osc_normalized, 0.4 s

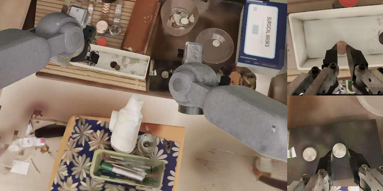R 608 -122 34, 41 2 -91, 6 -100 0, 26. L 623 155 20, 22 -4 -97, -18 -98 0, 15. Camera 251 -54 950, 30 4 -95, 13 -99 0

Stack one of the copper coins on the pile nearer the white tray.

[0.143, -0.117, 0.132, -0.007, 0.006, 0.025, 0.40, 0.036, -0.010, 0.150, 0.003, 0.001, 0.005, 0.85]
